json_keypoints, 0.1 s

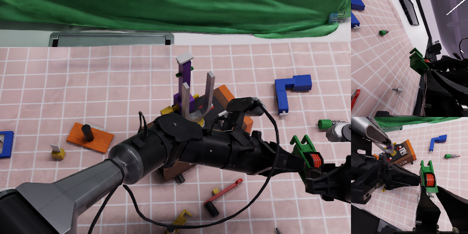R 288 -213 175, 47 33 -82, 21 -94 -26, 32. L 310 -171 174, 3 -93 -36, -47 -33 82, 0. Camera -1 14 861, 49 1 -87, 3 -100 0
{"right": {"points": [231.5, -251.9, 273.6, 282.7, -188.2, 182.0, 293.6, -237.1, 168.7]}, "left": {"points": [306.5, -59.5, 217.7, 305.3, -174.7, 182.7, 314.8, -168.1, 166.3]}}

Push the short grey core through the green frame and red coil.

{"right": {"points": [231.6, -251.8, 273.7, 286.2, -203.0, 178.1, 290.4, -221.9, 172.9]}, "left": {"points": [307.2, -63.6, 215.2, 305.9, -178.7, 179.9, 315.3, -172.1, 163.6]}}
